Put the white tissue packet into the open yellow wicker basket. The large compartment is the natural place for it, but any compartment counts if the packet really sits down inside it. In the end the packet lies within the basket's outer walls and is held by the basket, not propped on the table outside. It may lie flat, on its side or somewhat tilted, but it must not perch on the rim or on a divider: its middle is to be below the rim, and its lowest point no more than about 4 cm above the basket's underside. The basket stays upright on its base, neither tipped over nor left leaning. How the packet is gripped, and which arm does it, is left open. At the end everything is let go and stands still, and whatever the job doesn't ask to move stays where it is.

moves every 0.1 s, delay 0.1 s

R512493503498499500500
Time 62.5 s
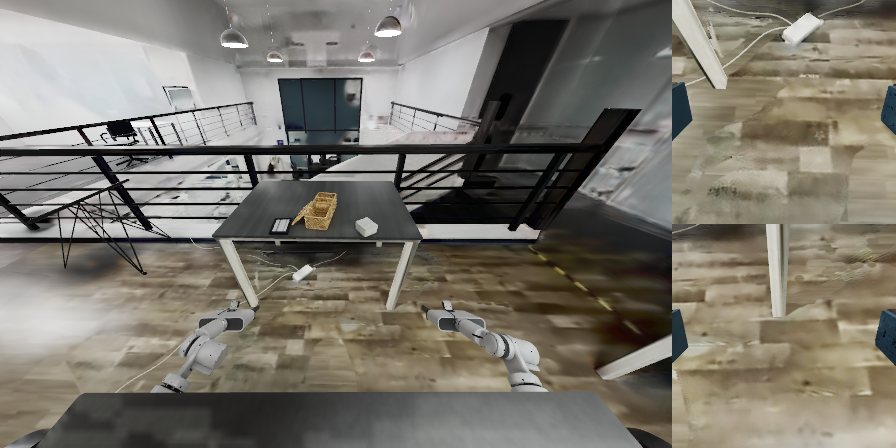C536 R608702367501569573600502497094e610646239 L398701367501567574600499500094e394647239 E500536

R525483509498499500500 L498499499
R540471511496498499500 L498499499
R548465510494497499500
R551457508494496498500
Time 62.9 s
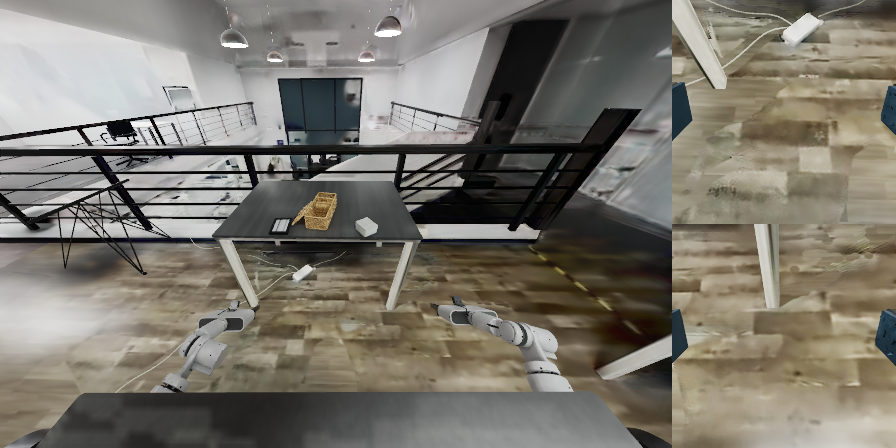C536 R620696368499574567600502499094e621643245 L398701367501567574600499500094e394647239 E500536

R550454502493496498500
R546450495493496499500
R542447491493496499500
R537446484493497499500
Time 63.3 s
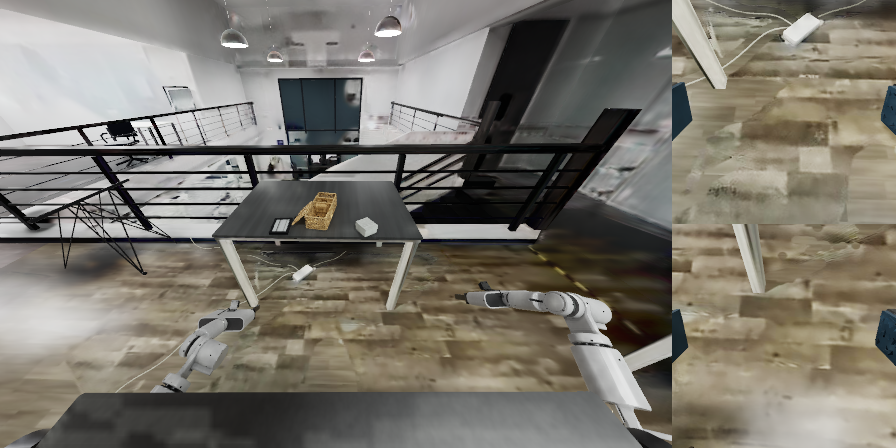C536 R640678366496582558600501506094e641633254 L398701367501567574600499500094e394647239 E500536

R533445479494497499500
R526447474494496499500
R523446470493496498500
R518448468494497498500
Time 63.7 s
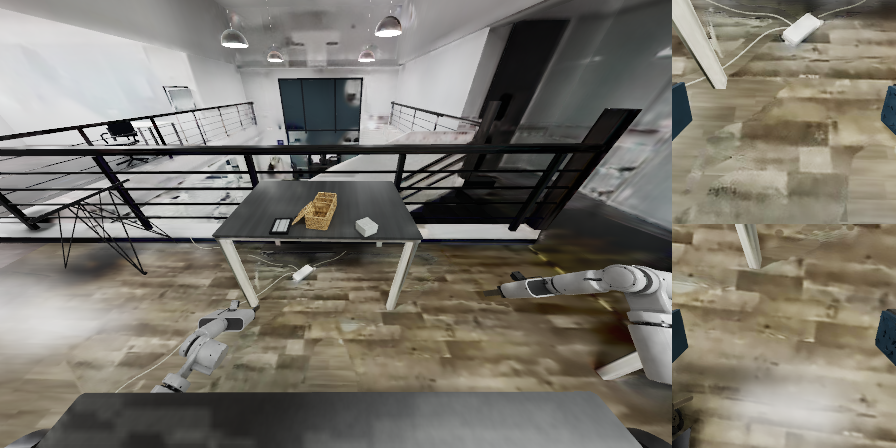C536 R652656355494588547599500512094e657620257 L398701367501567574600499500094e394647239 E500536

R515448467495497499500
R511459473496497499500
R509468480497498499500
R505482491
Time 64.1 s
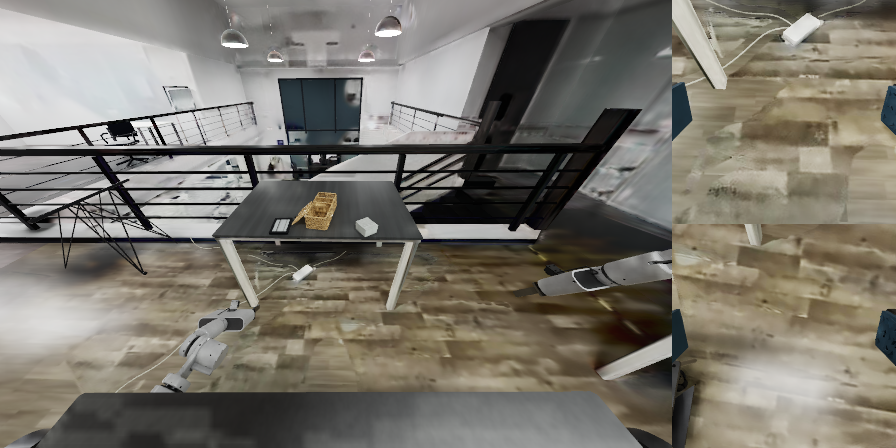C536 R658638342493591540599500516094e667608258 L398701367501567574600499500094e394647239 E500536

R502493500
R500498503
R501498503
R501497502
R500497502
R500499502
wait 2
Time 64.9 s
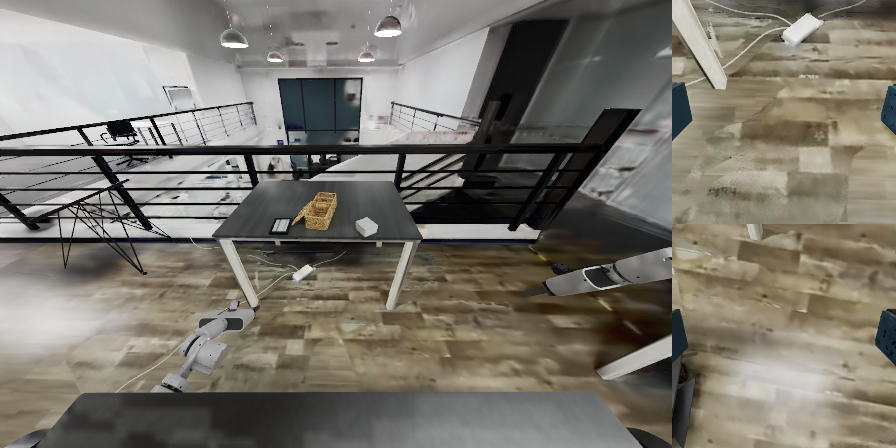C536 R658635340494592539599500517094e668606259 L398701367501567574600499500094e394647239 E500536

B504503502
B508505504
B513508506
B515509508
B516510509
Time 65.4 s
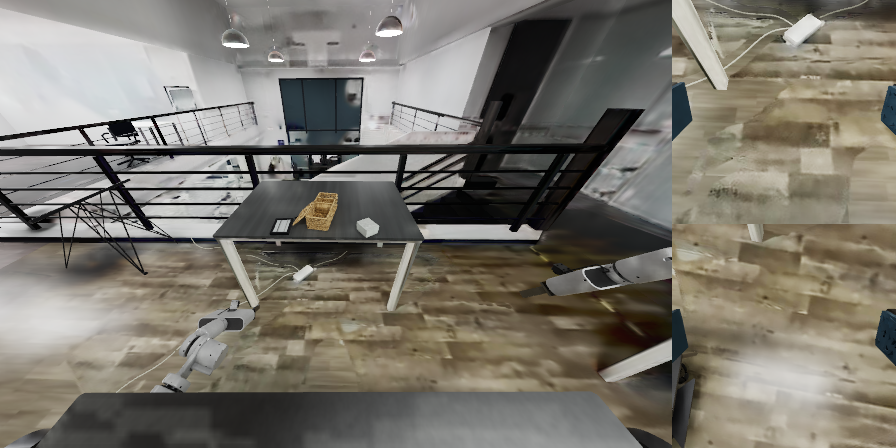C536 R658635340494592539599500517094e668606259 L398701367501567574600499500094e394647239 E500536

B516510509
B516510509
B516510509
B516510509
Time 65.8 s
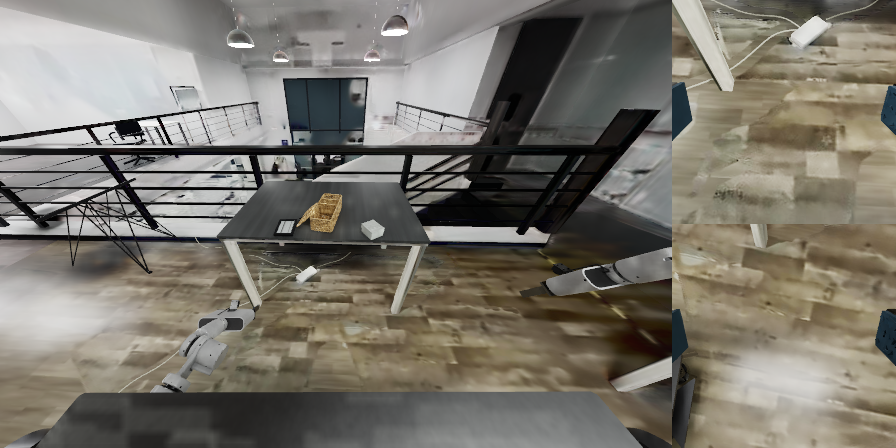C536 R658635340494592539599500517094e668606259 L398701367501567574600499500094e394647239 E500536

B516510509
B517510509
B517510509
B517510509
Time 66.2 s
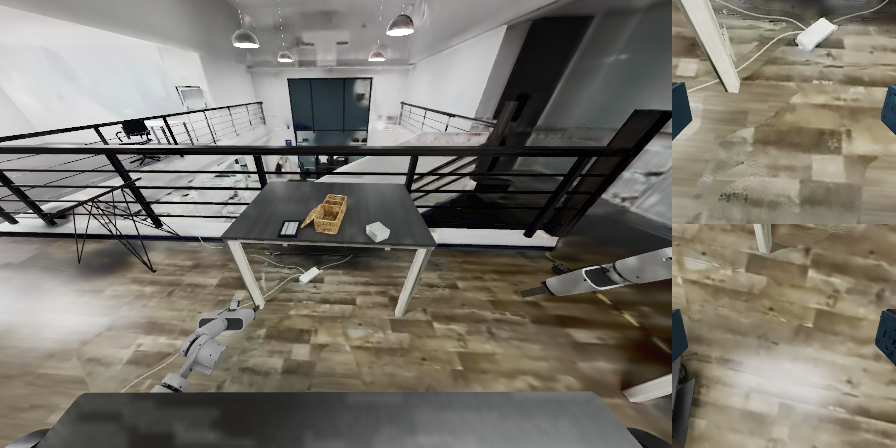C536 R658635340494592539599500517094e668606259 L398701367501567574600499500094e394647239 E500536

B516510509
B516510509
B516510509
B516510509
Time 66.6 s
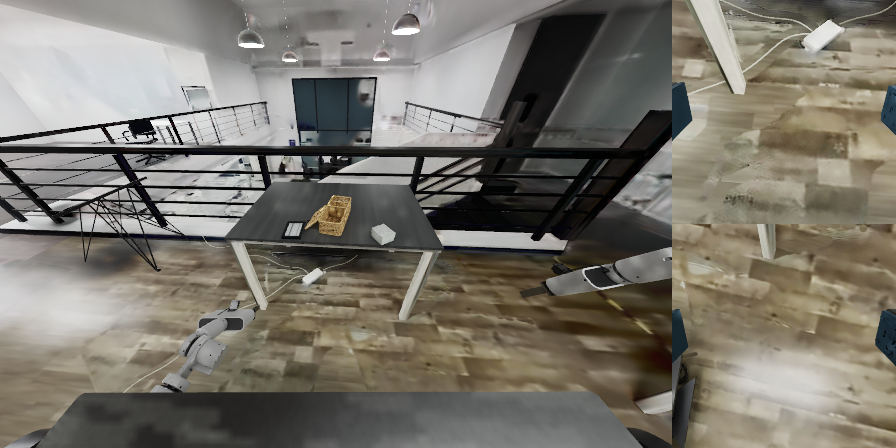C536 R658635340494592539599500517094e668606259 L398701367501567574600499500094e394647239 E500536

B516510509
B516510509
B516510509
B516510510
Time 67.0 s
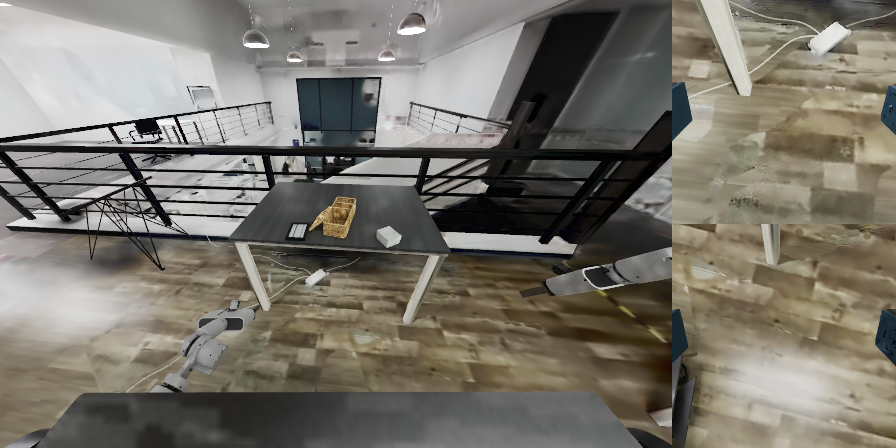C536 R658635340494592539599500517094e668606259 L398701367501567574600499500094e394647239 E500536

B517510510
B517510509
B517510509
B516510509
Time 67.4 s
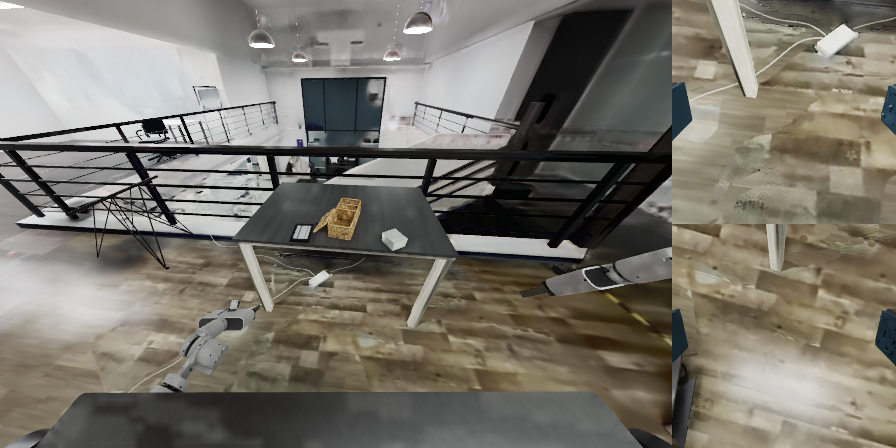C536 R658635340494592539599500517094e668606259 L398701367501567574600499500094e394647239 E500536

B516511509
B516510509
B516510509
B516510509
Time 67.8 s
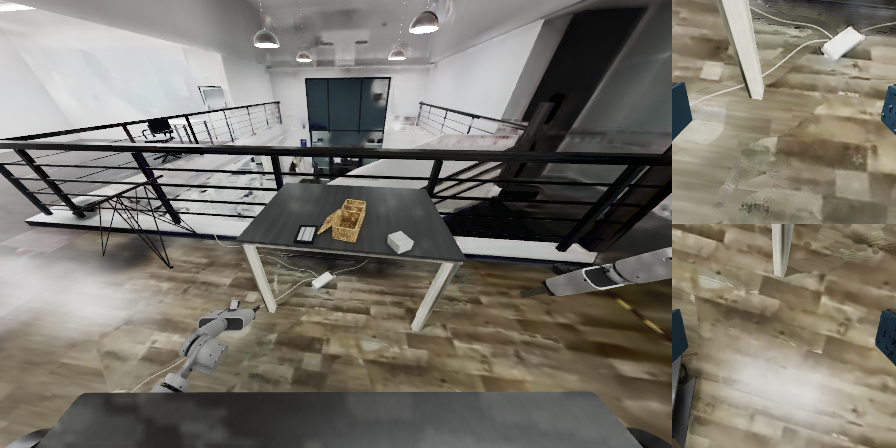C536 R658635340494592539599500517094e668606259 L398701367501567574600499500094e394647239 E500536

B516510509
B516510509
B516510509
B517510509
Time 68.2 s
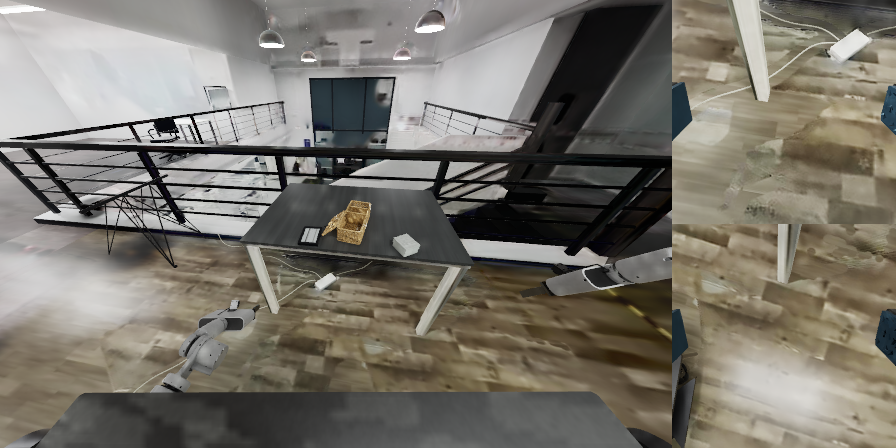C536 R658635340494592539599500517094e668606259 L398701367501567574600499500094e394647239 E500536

B517510510
B517510509
B516510509
B516510509
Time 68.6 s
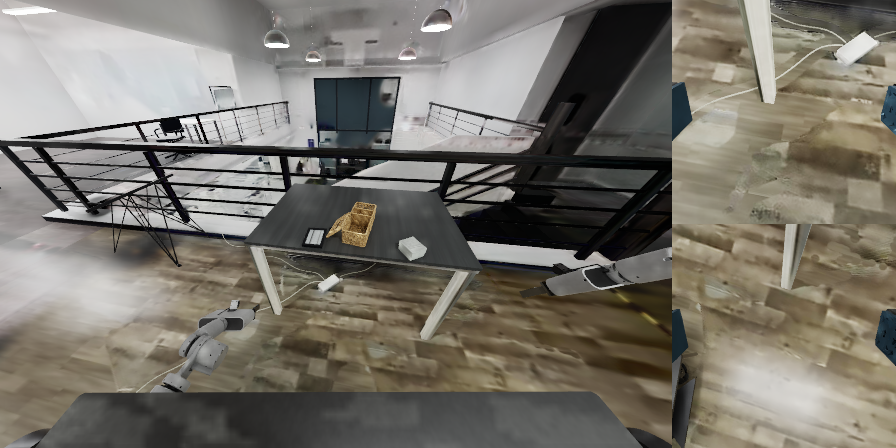C536 R658635340494592539599500517094e668606259 L398701367501567574600499500094e394647239 E500536

B516510509
B516510509
B516510510
B516510510
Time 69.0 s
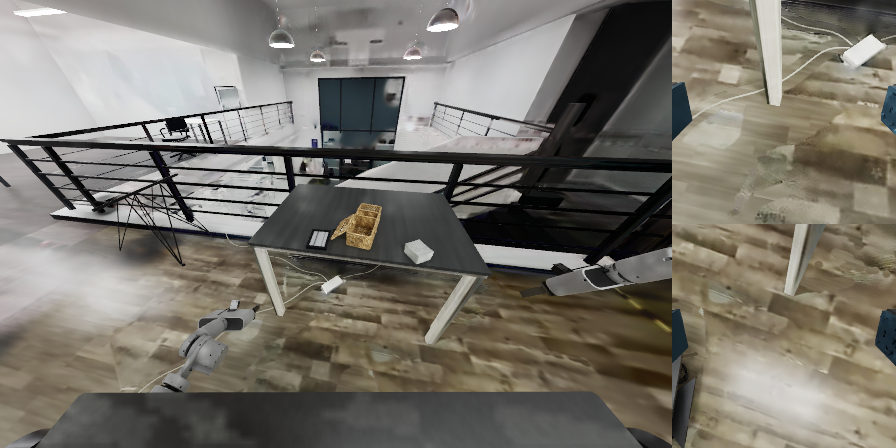C536 R658635340494592539599500517094e668606259 L398701367501567574600499500094e394647239 E500536

B516510509
B517510509
B517510509
B517510509
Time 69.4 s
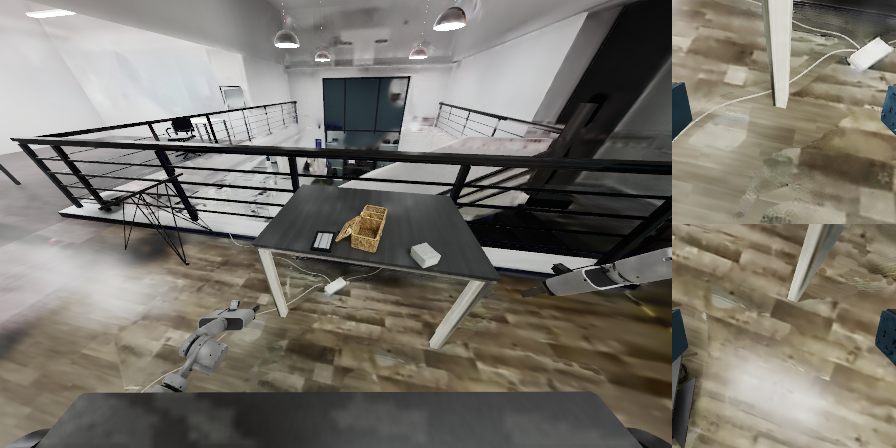C536 R658635340494592539599500517094e668606259 L398701367501567574600499500094e394647239 E500536

B516510509
B516510509
B516510509
B516510509
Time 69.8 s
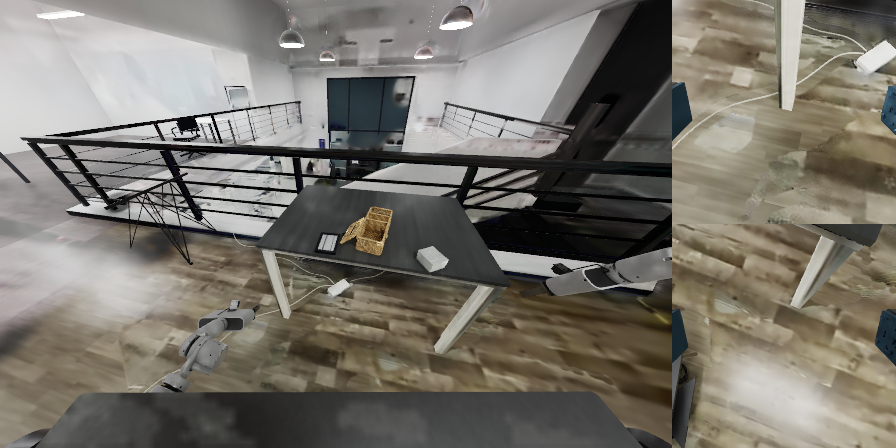C536 R658635340494592539599500517094e668606259 L398701367501567574600499500094e394647239 E500536

B517510509
B517510510
B517510510
B516510509
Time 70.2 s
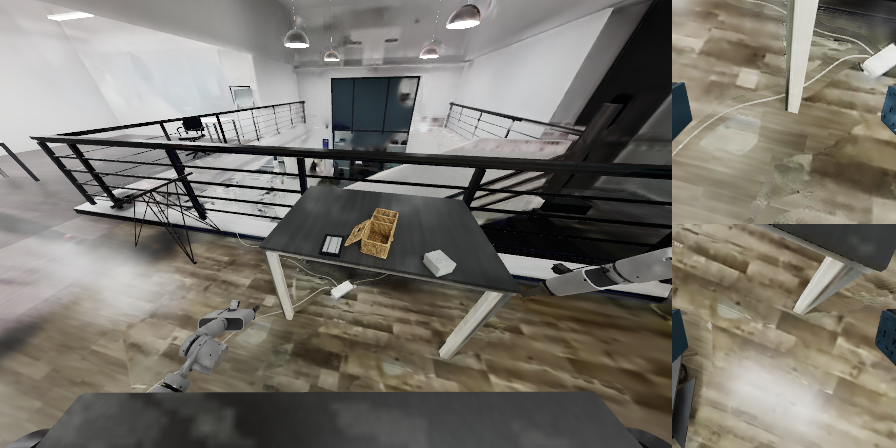C536 R658635340494592539599500517094e668606259 L398701367501567574600499500094e394647239 E500536

B516510509
B516510509
B516510509
B516510509
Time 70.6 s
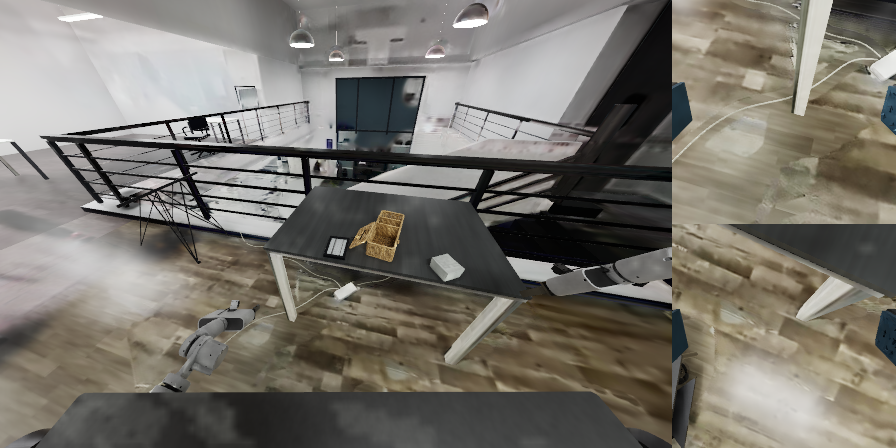C536 R658635340494592539599500517094e668606259 L398701367501567574600499500094e394647239 E500536

B516510509
B516510509
B517510509
B517510509
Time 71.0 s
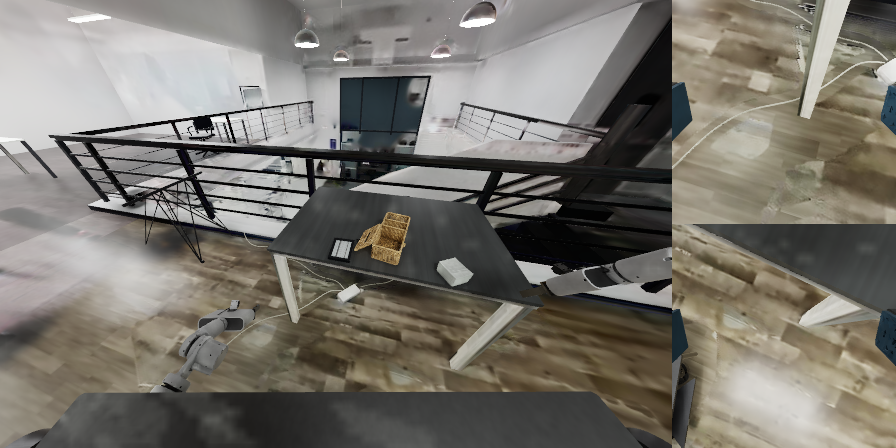C536 R658635340494592539599500517094e668606259 L398701367501567574600499500094e394647239 E500536

B517510509
B517510510
B516510510
B516510510
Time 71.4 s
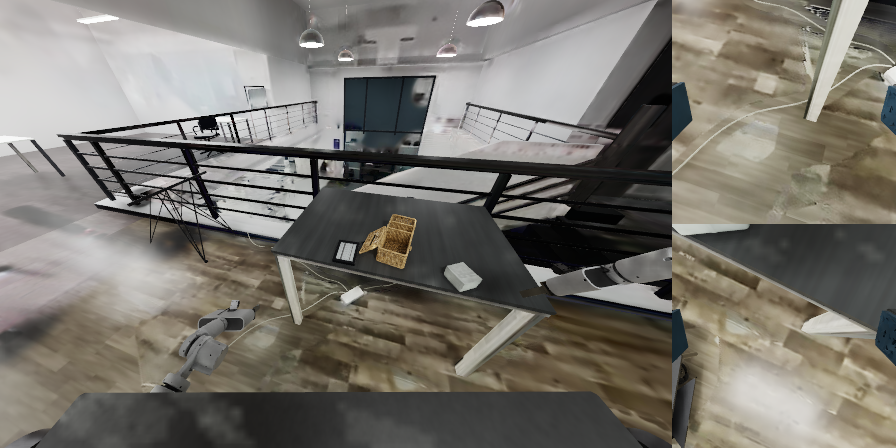C536 R658635340494592539599500517094e668606259 L398701367501567574600499500094e394647239 E500536

B516510509
B516510509
B516509509
B516509509
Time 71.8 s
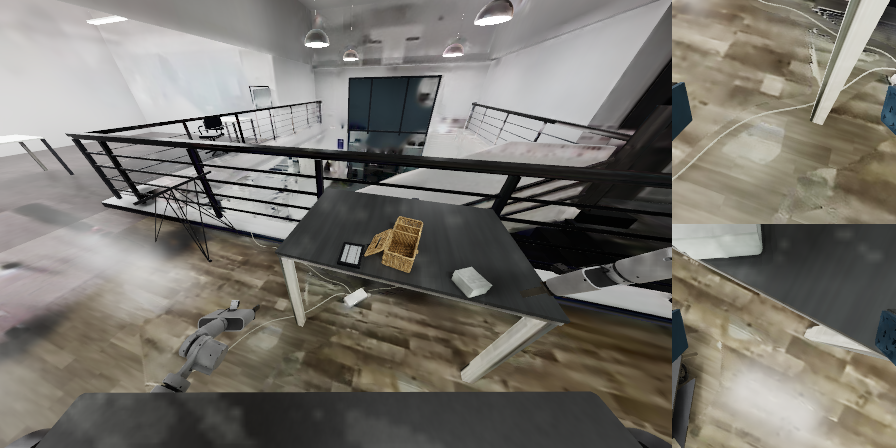C536 R658635340494592539599500517094e668606259 L398701367501567574600499500094e394647239 E500536

B517509509
B517510509
B517510509
B517510509
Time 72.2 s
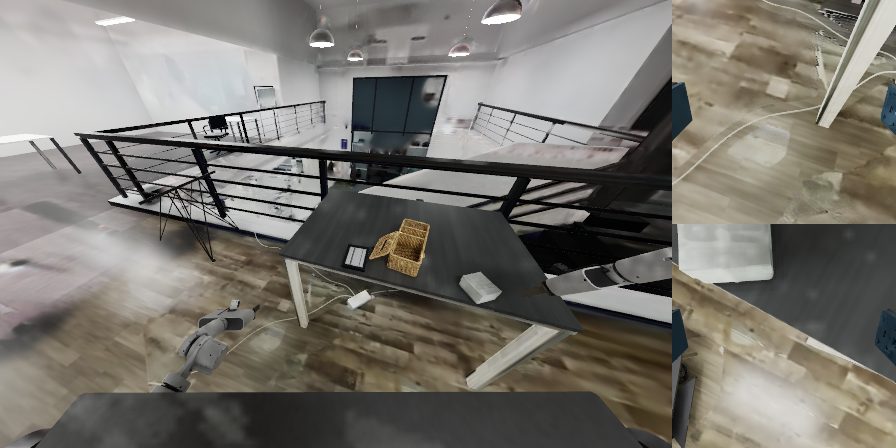C536 R658635340494592539599500517094e668606259 L398701367501567574600499500094e394647239 E500536

B516510509
B516510509
B516510509
B516510509
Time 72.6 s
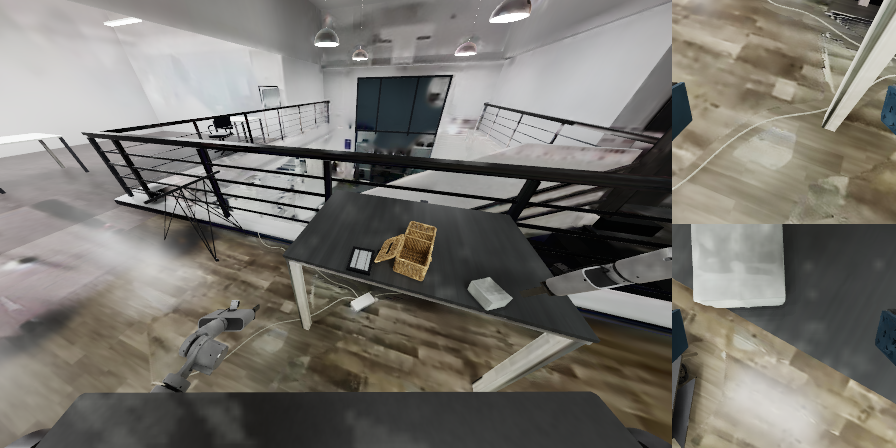C536 R658635340494592539599500517094e668606259 L398701367501567574600499500094e394647239 E500536

B516510509
B517510510
B517510509
B517510509
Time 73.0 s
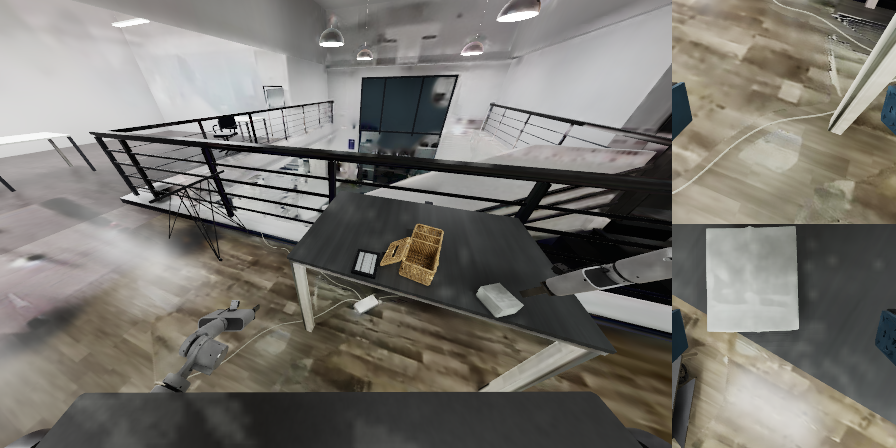C536 R658635340494592539599500517094e668606259 L398701367501567574600499500094e394647239 E500536

B517510510
B516510509
B512507507
B508504504
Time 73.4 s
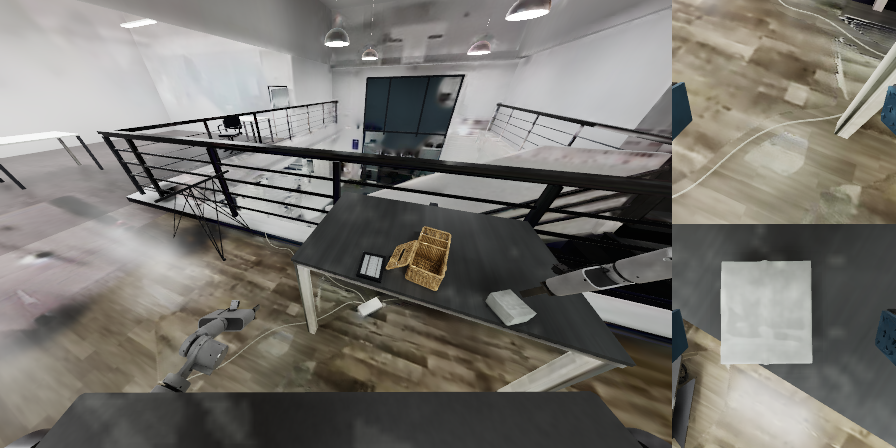C536 R658635340494592539599500517094e668606258 L398701367501567574600499500094e394647239 E500536

hold
hold
hold
hold
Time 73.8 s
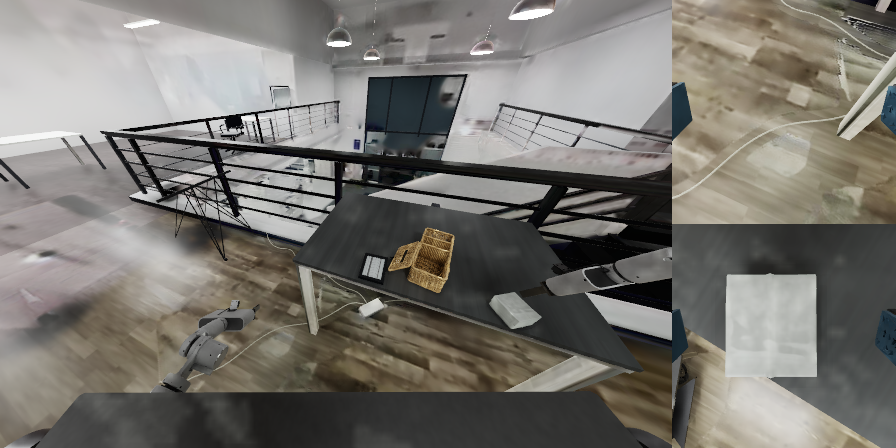C536 R658635340494592539599500517094e668607259 L398701367501567574600499500094e394647239 E500536

R497508502
R494517504
R493525504
R493530504499500501500
R496528502
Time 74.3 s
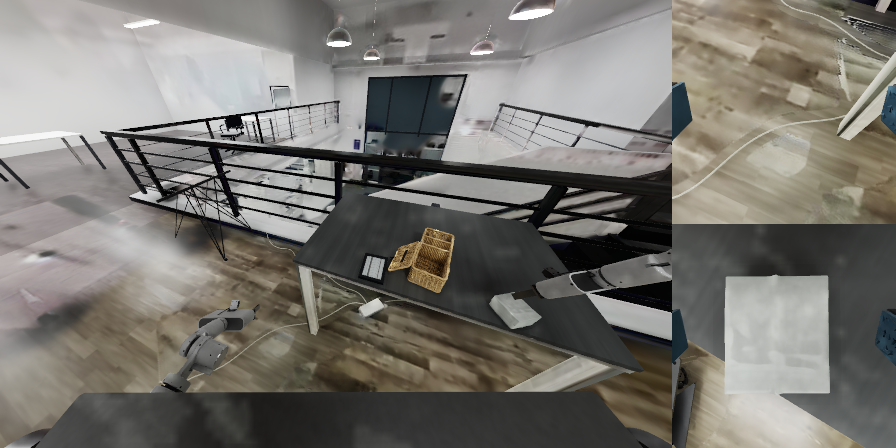C536 R656643342493592540599500516094e666610257 L398701367501567574600499500094e394647239 E500536

R499524501
R499513500
R499504499
hold
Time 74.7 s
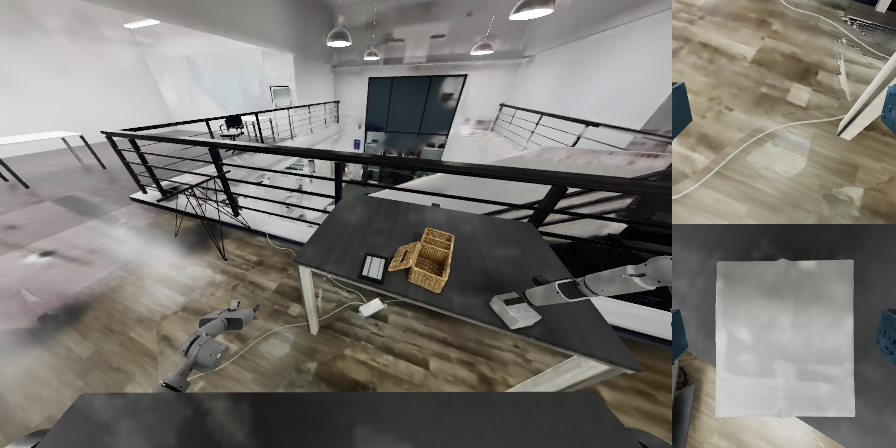C536 R655651343492592539599501516094e663614255 L398701367501567574600499500094e394647239 E500536

hold
R501505500
R502511499500500499500
R501512499
R500511499
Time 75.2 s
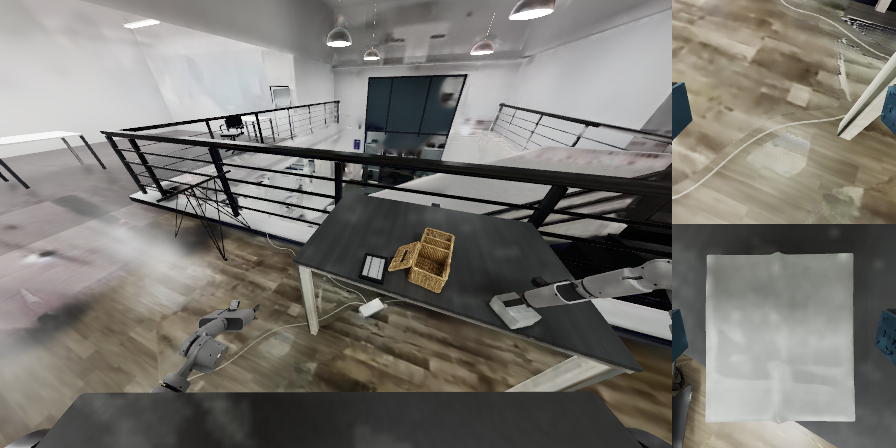C536 R656653343493592539599500516094e663615254 L398701367501567574600499500094e394647239 E500536

R500511499
R500511499
R500513500
R500515500
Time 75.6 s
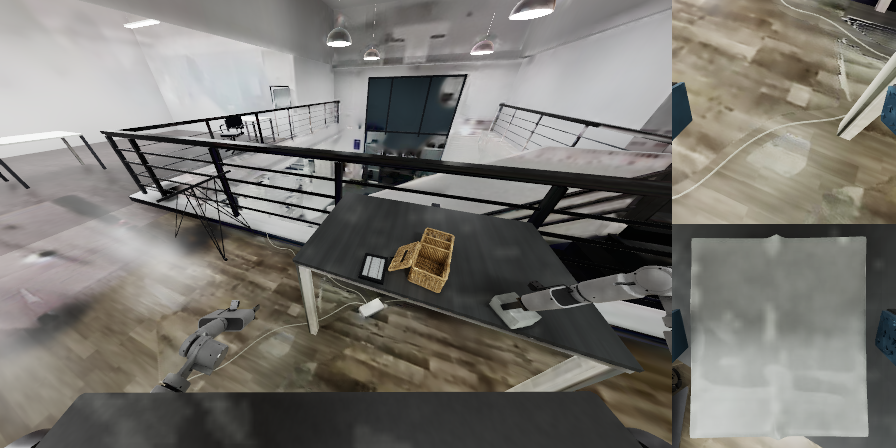C536 R656658343494592539599500516094e661618252 L398701367501567574600499500094e394647239 E500536

R500513500
R500511500
R500507500500500500493
R500503499500500500493
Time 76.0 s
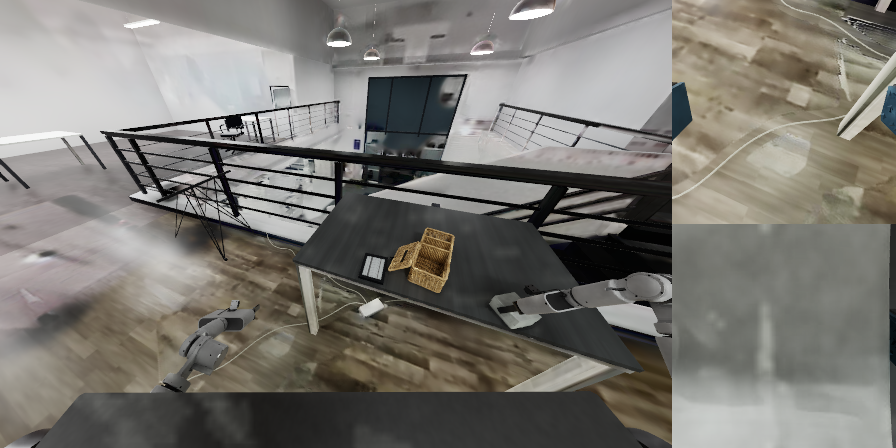C536 R656663343494592539599500516093e660620251 L398701367501567574600499500094e394647239 E500536

R500501500500499500487
R500501500500499500487
R500500500500500500487
R500500500500500500487
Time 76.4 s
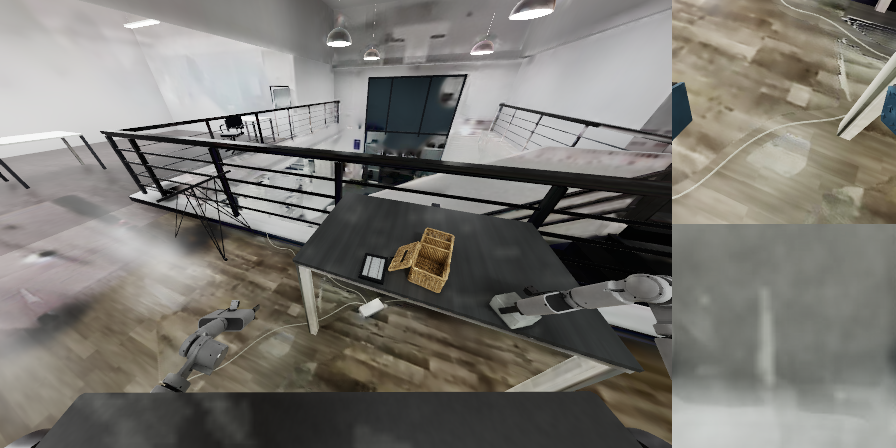C536 R656663343493592539599500517081e660620250 L398701367501567574600499500094e394647239 E500536

R500499500500500500487
R500500500500500500487
R500500500500500500487
R500500500500500500493
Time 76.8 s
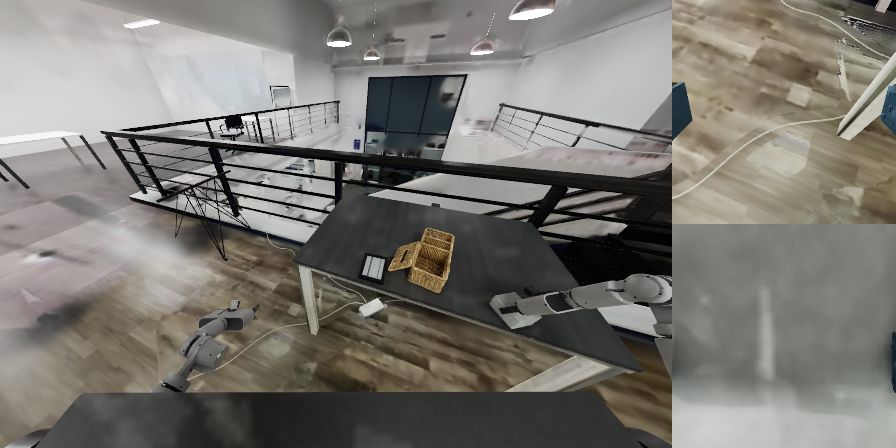C536 R656663343493592539599500517077e660620250 L398701367501567574600499500094e394647239 E500536

R498486502500499500493
R496473503500498500493
R488459510500492500490
R480450517501486500490
